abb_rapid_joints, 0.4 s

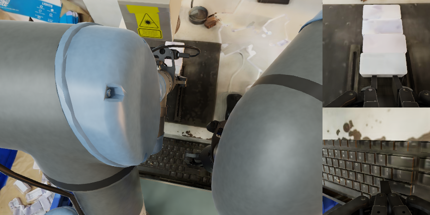R joints -32 -123 -158 37 105 60, 243 22 -40, 0 50 -87, 0 -87 -50, 0. L joints -88 -113 -144 21 89 1, 494 132 25, 57 1 -82, 1 -100 0, 24. Camera 84 3 767, 37 17 -91, 19 -98 -10
T_ROB_R: MoveAbsJ [-32.2,-123.4,-157.8,37.4,105.3,60.4], vmax, fine, tool0;
T_ROB_R: g_MoveTo 0.0;
T_ROB_L: MoveAbsJ [-87.7,-112.7,-143.7,21.3,89.1,0.8], vmax, fine, tool0;
T_ROB_L: g_MoveTo 23.8;

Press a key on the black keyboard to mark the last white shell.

T_ROB_R: MoveAbsJ [-32.9,-127.5,-158.3,41.9,105.6,59.7], vmax, fine, tool0;
T_ROB_L: MoveAbsJ [-87.8,-112.8,-143.8,21.4,89.1,0.8], vmax, fine, tool0;
T_ROB_L: g_MoveTo 24.5;
